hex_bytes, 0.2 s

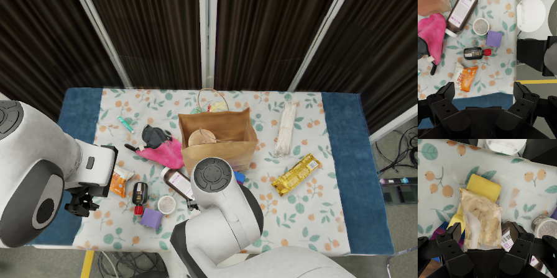R -2 783 117, -1 100 -1, -98 -1 -21, 70. L -264 597 130, -2 100 -2, -8 -2 -100, 85. Camera 898, -1 92 38, 100 2 0

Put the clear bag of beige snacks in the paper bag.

8107FE8F78277ED8192D3800800800800800800001
